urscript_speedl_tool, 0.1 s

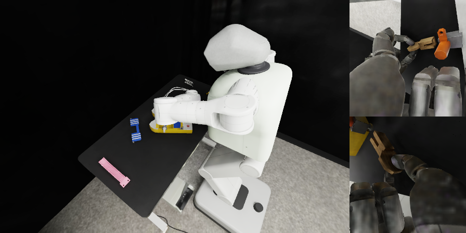R 242 911 813, -86 52 -5, -2 7 100, 3, tips -38 -90 190, -39 -101 192, -24 -79 96, -4 -83 91, 16 -88 80. L 179 836 783, 27 93 -25, -21 31 93, 92, tips -57 44 199, -58 153 198, -25 76 100, -5 79 94, 14 83 85. Camera 935, 0 74 67, 100 0 0

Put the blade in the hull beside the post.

speedl(in_tool([0.005, -0.011, 0.018, 0.00, 0.00, 0.02]), a=5) # right
rq_move(255) # right
set_thumb([0.000, 0.000, 0.000]) # right
set_index([0.000, 0.000, 0.000]) # right
set_middle([0.000, 0.000, 0.000]) # right
set_ring([0.000, 0.000, 0.000]) # right
set_little([0.000, 0.000, 0.000]) # right
speedl(in_tool([0.000, 0.000, 0.000, 0.00, 0.00, 0.00]), a=5) # left
rq_move(0) # left
set_thumb([0.000, 0.000, 0.000]) # left
set_index([0.000, 0.000, 0.000]) # left
set_middle([0.000, 0.000, 0.000]) # left
set_ring([0.000, 0.000, 0.000]) # left
set_little([0.000, 0.000, 0.000]) # left
